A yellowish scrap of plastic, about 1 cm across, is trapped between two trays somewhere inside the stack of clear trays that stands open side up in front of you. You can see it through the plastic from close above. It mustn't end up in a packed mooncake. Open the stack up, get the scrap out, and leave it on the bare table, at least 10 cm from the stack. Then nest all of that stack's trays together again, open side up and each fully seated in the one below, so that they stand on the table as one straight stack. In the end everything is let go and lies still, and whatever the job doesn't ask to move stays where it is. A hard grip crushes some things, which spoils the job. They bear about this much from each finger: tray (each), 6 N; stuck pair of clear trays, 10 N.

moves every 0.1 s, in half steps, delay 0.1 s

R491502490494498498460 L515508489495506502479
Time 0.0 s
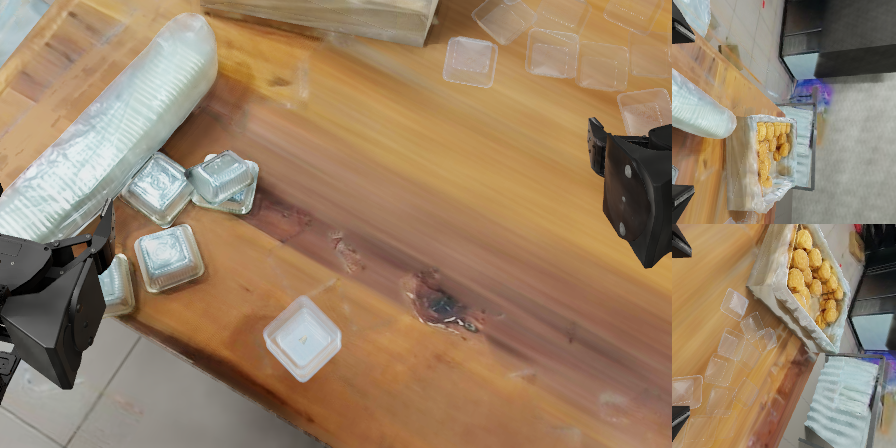C570 R573716354482559579598501521101e592715246 L433716335521526594598502478103e412748225

R482506478488494498460 L527516478489512507479
R468504466484490496460 L551522461483522511484
R461506457479488494460e535448505 L564530449481526512495
R455510444477488493467e542438497 L578536440478528513500
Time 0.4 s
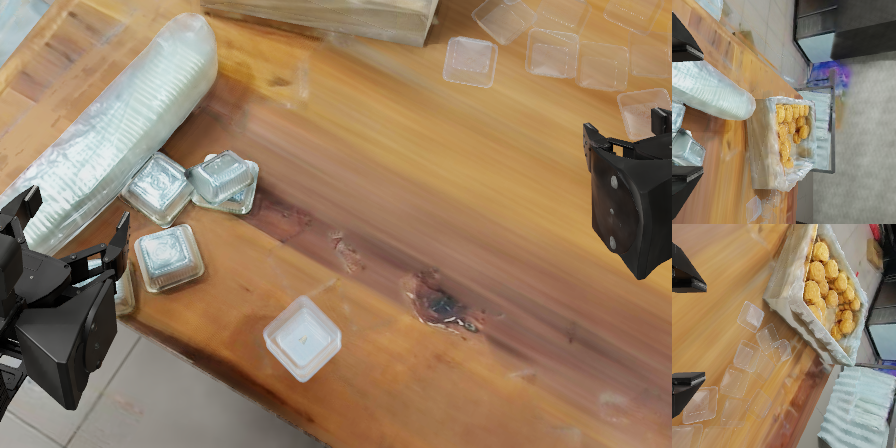C570 R565718348478567571596503528053e594711247 L442721328531537588594504465084e409747227

R455514438475490493479 L583546433475526514500e406462539
R443520431475488493493 L590556421470528517500e405454554
R439520430475488493500 L606564401465536519500e424456561
R440520428475488493500e540428485 L614572391463540520500e431452568
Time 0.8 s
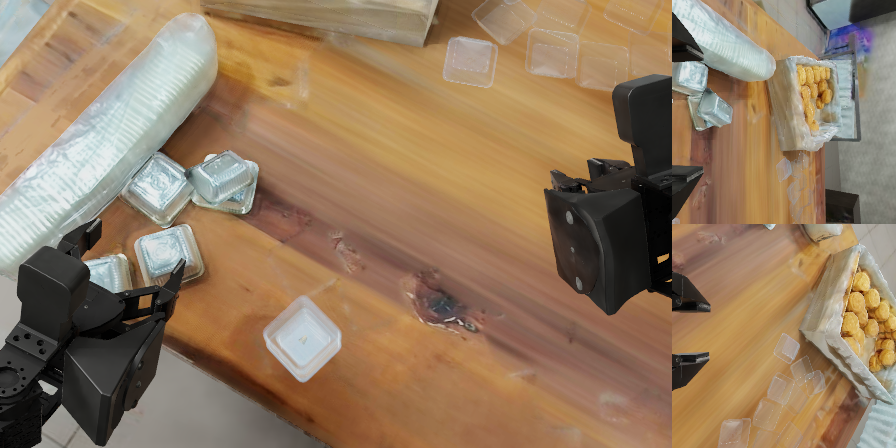C570 R552721332475580554593505536032e600700247 L458729317541550576586506450084e397741235

R440522426476488491500e534428489 L613576389460542521500e438446575
R444522423476488489500 L594572405462540522500e446440582
R439520424476486491500 L570560433467534520500
R441518431475486493500 L543536465478524513500
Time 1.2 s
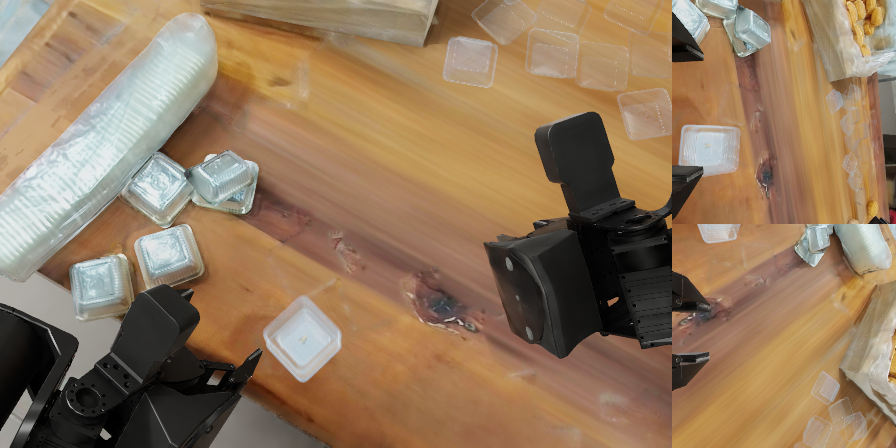C570 R539725316476590536590507543032e603691248 L475740300550571550570501429084e389732247

R445516436475486493500 L529524479486518510500e482458549
R451514443477486493500 L512512492493508506500e472460530
R455512449477486493500e489462530 L501504498
R464510459477488493500e487456534
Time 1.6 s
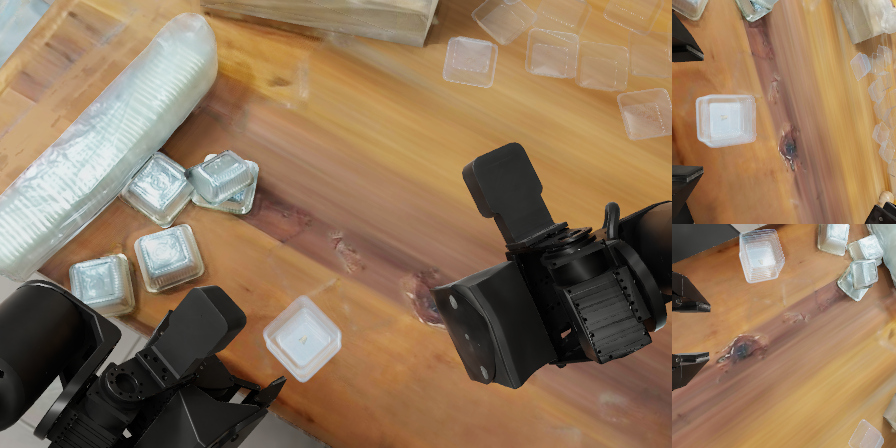C570 R530728306476595520587512549032e601687252 L478743299550575544566500425084e386727254

R472506466478488492500
R481504478481490493500 Le476476506
R485506484485490494500 Le474472507
R494504493493496497500e493474512
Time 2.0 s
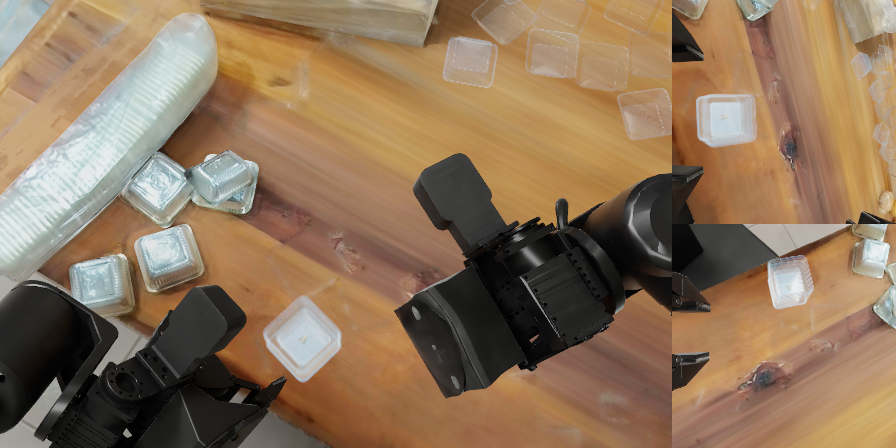C570 R525729299479598503583516553032e598681258 L478743299550575544566500425084e384725254

Re501478503
R505498504
hold
hold
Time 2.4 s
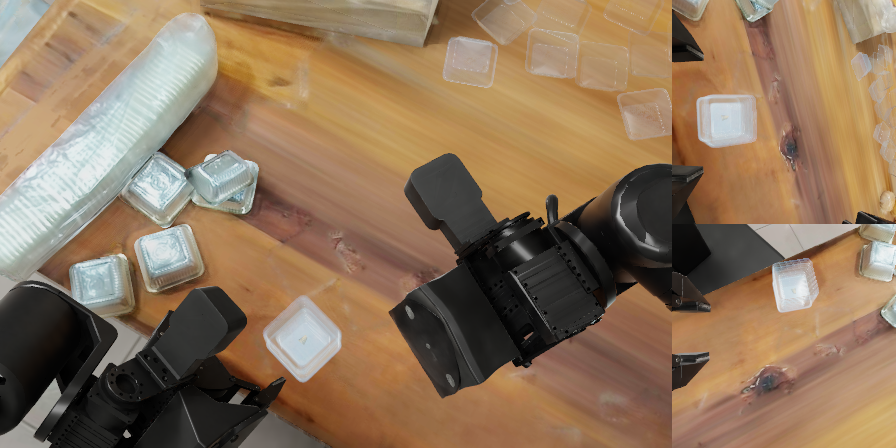C570 R525729299479598503583516553032e598679259 L478743299550575544566500425084e383724255

hold
hold
hold
hold
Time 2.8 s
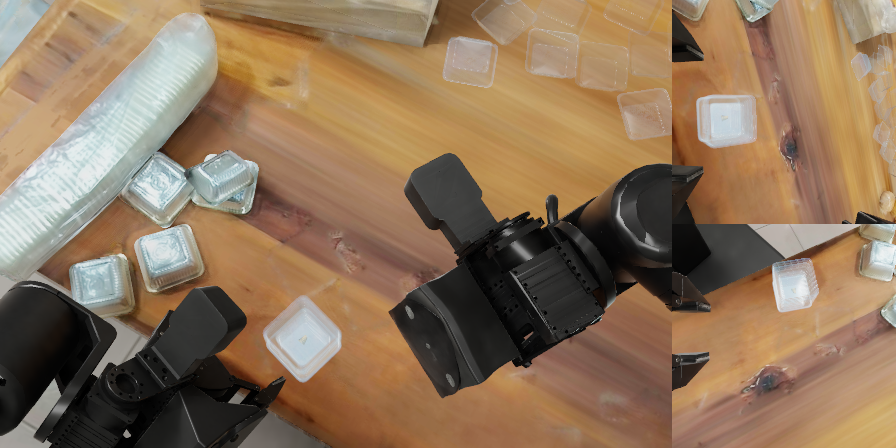C570 R525729300480598503583516553032e598679259 L478743299550575544566500425084e384724255

L509514504
L521526508500498500500
L533546508498496499500
L538558512498494499500
L536558513498494499500e525520497
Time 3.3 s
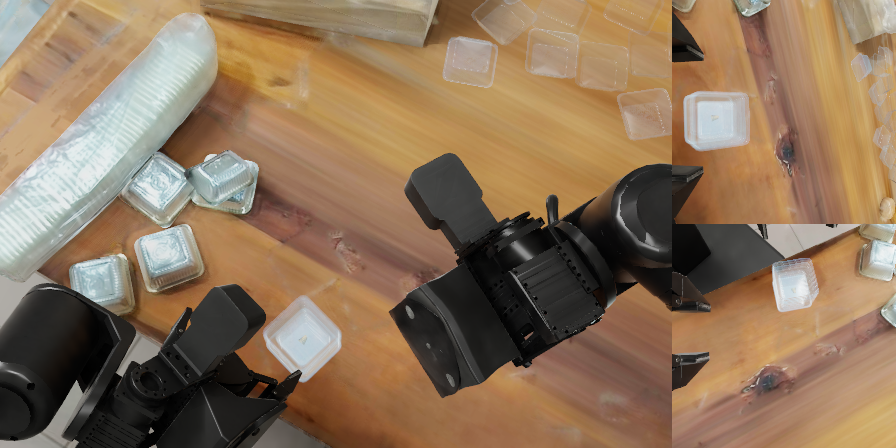C570 R525729300480598503583516553032e598679259 L483750302548574547569501427084e388728254

L532550516498496499500e518510503
L523540517497498501489
L521532517497500501489
L516524515500500500492
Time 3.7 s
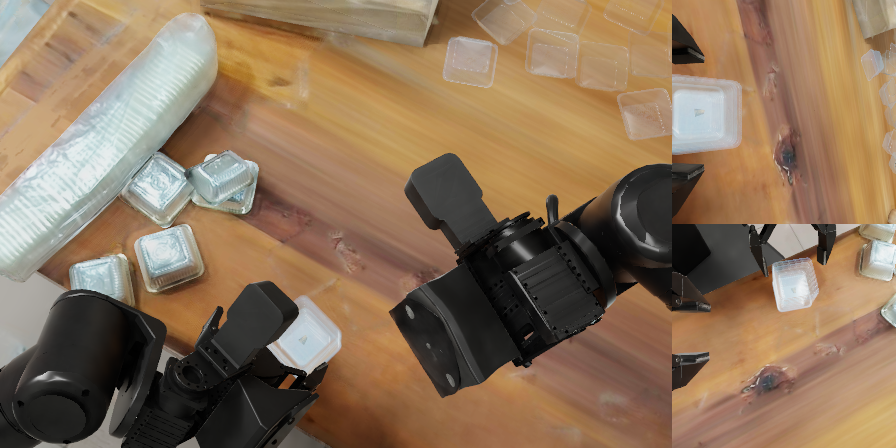C570 R525729300480598503583516553032e598679259 L489759305548574547570500429076e392731254

L511518511
L506510502
L503506499
hold
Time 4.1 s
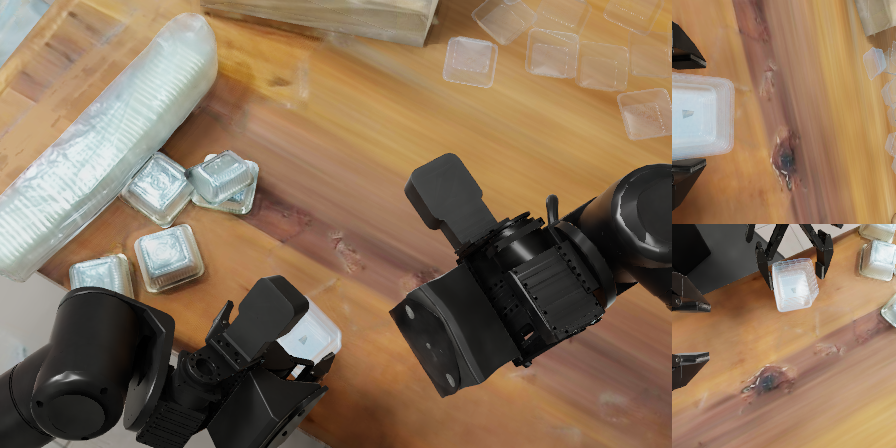C570 R525729300480598503583516553032e598679259 L490761307548574547570500429074e393731254

hold
R500500500500500500495 L503502499498500499495
R500500500500500500495 L503502499498500499495
R500500500500500500495 L501500498500500500495
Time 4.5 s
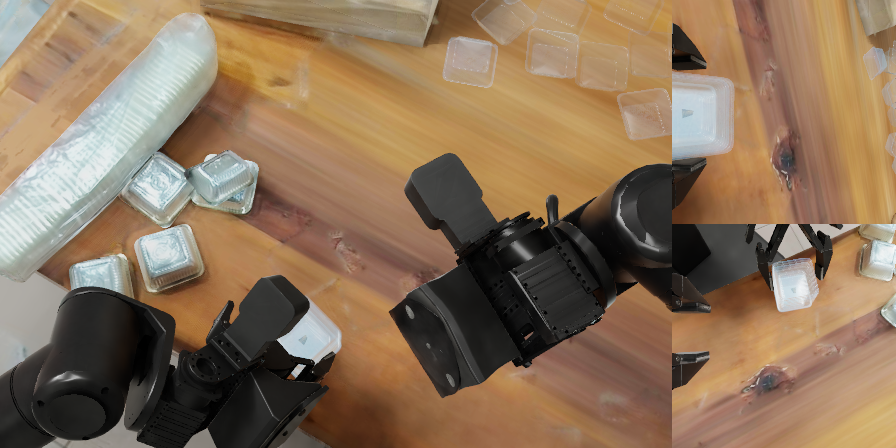C570 R525729300480598503583516553028e598679259 L490761307548574547570500429069e393731254

R500500500500500500495 L500500500500500500495
R500500500500500500495 L500500500500500500495
R500500500500500500495 L500500500500500500495
R500500500500500500495 L500500500500500500495
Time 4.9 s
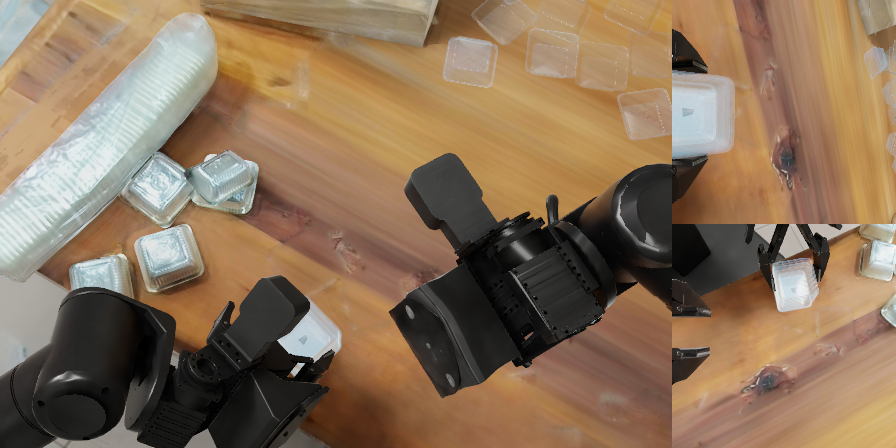C570 R525729300480598503583516553023e598679259 L490761307548574547570500429064e394731254

R500500500500500500495 L500500500500500500495
R500500500500500500495
hold
L500500500500500500509
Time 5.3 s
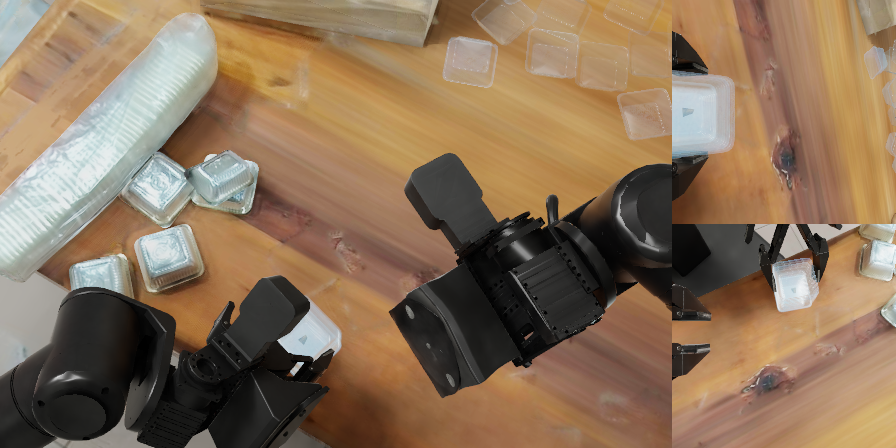C570 R525729300480598503583516553017e598679259 L490761307548574547570500429063e394731254

hold
hold
hold
L500486500
L500472500
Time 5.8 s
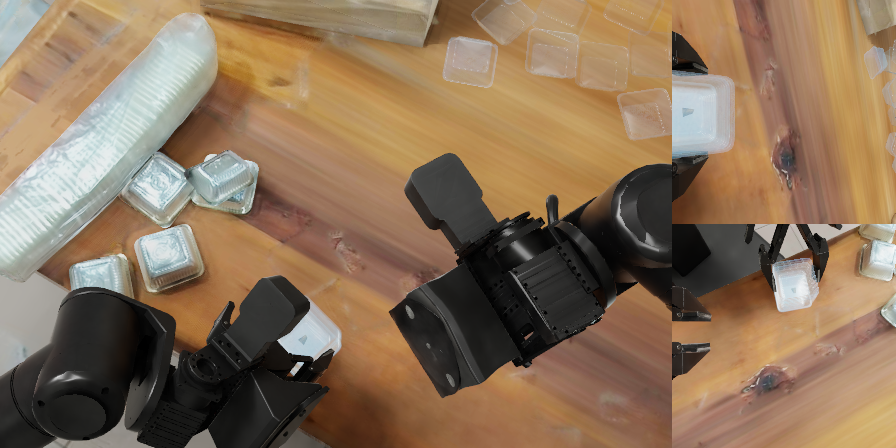C570 R525729300480598503583516553017e598679259 L490760306548575546570499429063e394731255

L498448506
Re503472499 L493432508
Re505466498 L458442527
R504496501 L424458542
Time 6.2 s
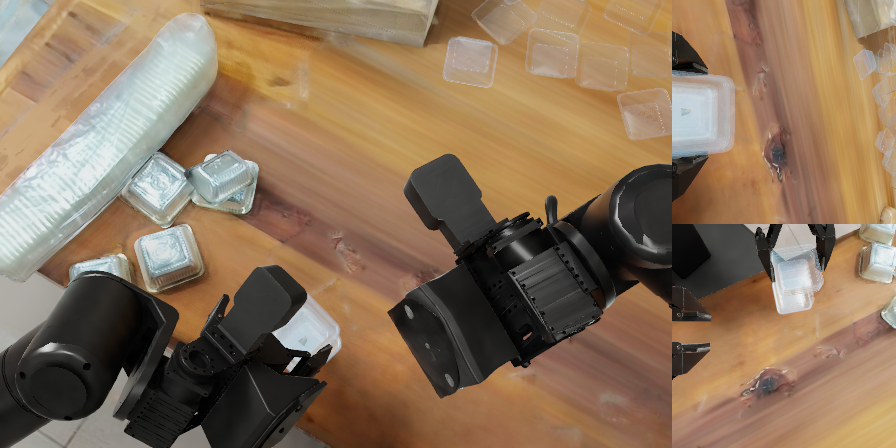C570 R525729300480598503583515553017e597677260 L485749308549575546569499428063e389726257

R485510501501496498500 L397478553e416444490
R470520501500494496500 L394488554e414442478
R447538504498490493500e462486543 L397494553
R434550505497488490500e447488555 L408494545
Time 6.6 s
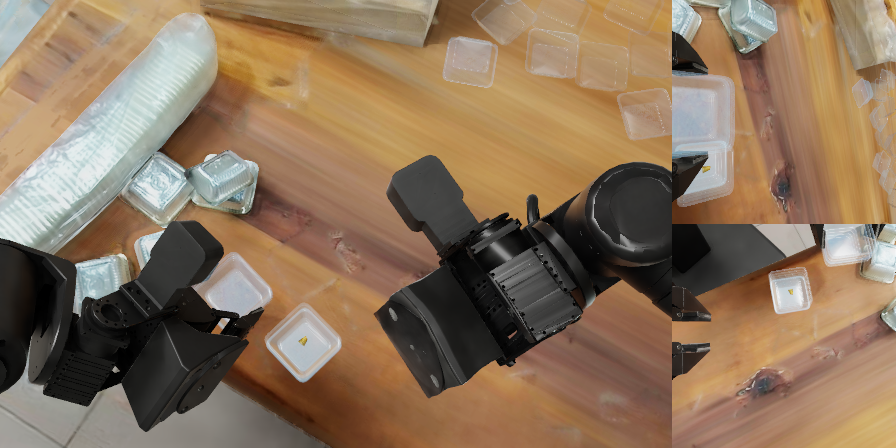C570 R520733300482598503582513556017e593677264 L467747317549574546569499428063e377718255

R423558507499488487500 L423498535
R413566510500488487500 L434498533
R414566506498488489500 L453498523
R423562505498488489500 L463498518
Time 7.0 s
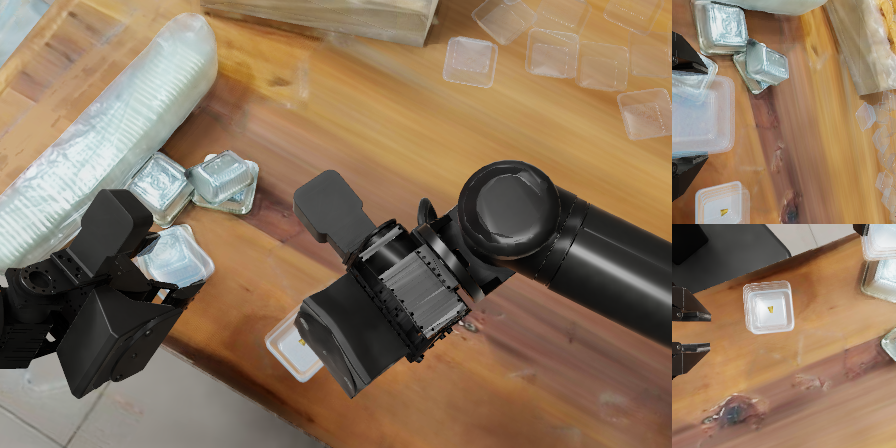C570 R502744302490600501577507563017e579679275 L454747323548574547570500428063e369712250

R441552508499488487500 L482500508e484480496
R452544508499488487500 L492500503e491486501
R467532509500490489500
R478526507501492492500e452480518
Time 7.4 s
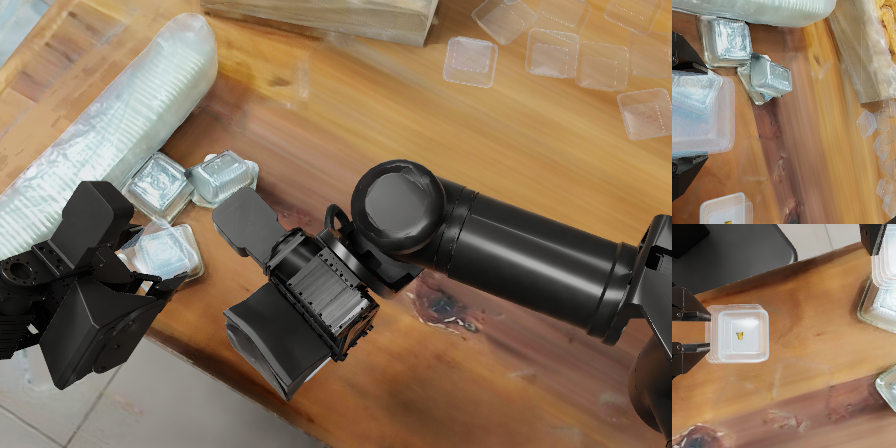C570 R491752303497600499573502569017e565682282 L452747324548574547570500429063e367709249

R495516507500496494500e477478510
R505504508
R510502508
R509502505
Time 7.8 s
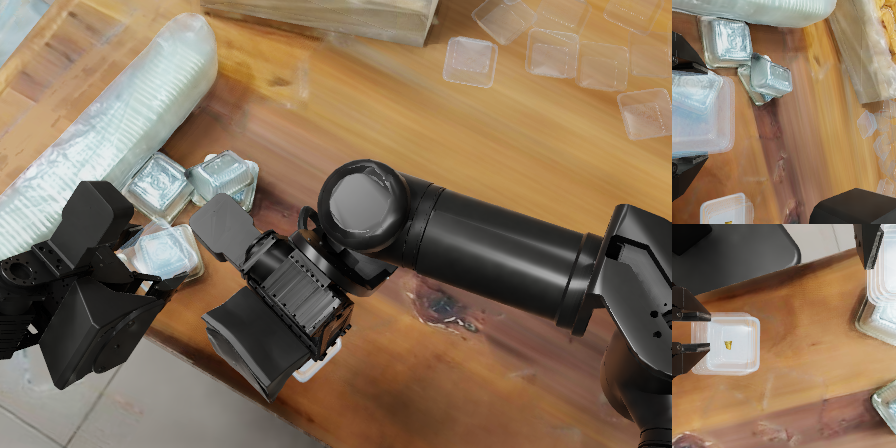C570 R489754303499600499572502570017e560681284 L452747324548574547570500429063e367709249

R511502506
R509502505
R507500505
R503500503
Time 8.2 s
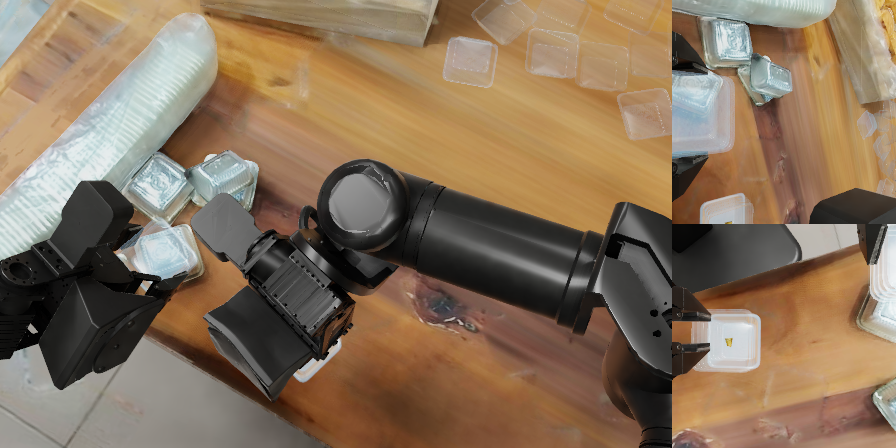C570 R490754303500600499571501570017e560681284 L452747324548574547570500429063e367709249

hold
hold
hold
hold
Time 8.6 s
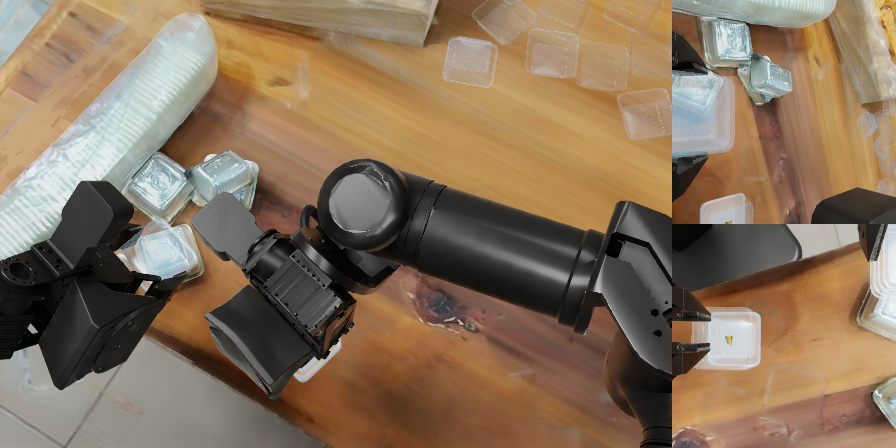C570 R490755304500600500571500570017e559681284 L452747324548574547570500429063e367709249

R501518509
R499534519
R498544512
R496544505
R497540497
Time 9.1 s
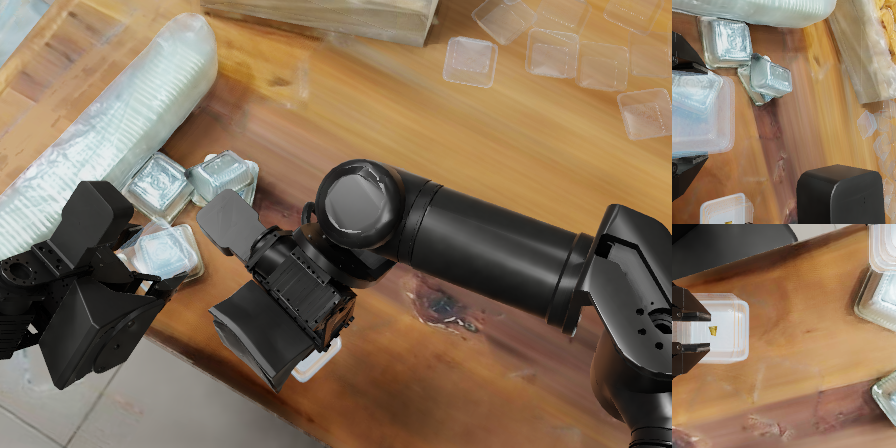C570 R490763307500600500571500570017e558685284 L452747324548574547570500429063e367709249

R497534497
R497524497
R497518497
R497510497
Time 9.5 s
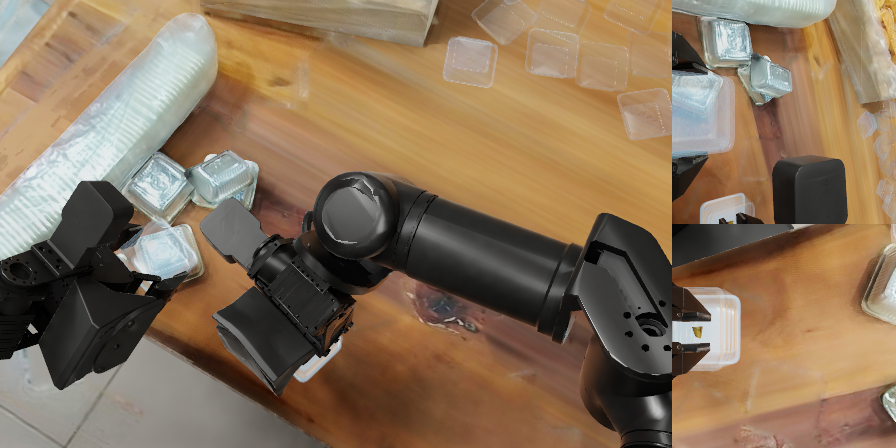C570 R490767307500600500572500570017e557688284 L452747324548574547570500429063e367709249

R499504497
R499502497500500500495
R499502497500500500495
R499502497500500500495
